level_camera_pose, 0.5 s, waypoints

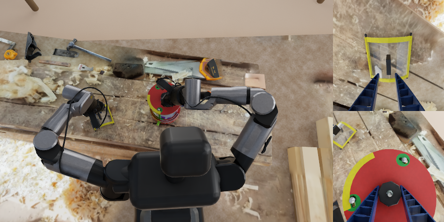R -2 1054 412, -43 85 32, 58 -1 82, 39. L -383 1178 362, 2 100 -1, -92 1 -38, 29. Camera 1271, 1 95 30, 100 -1 0
R499763353457585532558499582039 L404794340502600499408501462029

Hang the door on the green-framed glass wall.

R500764353455586525547499588052 L404794340502600499408502462029
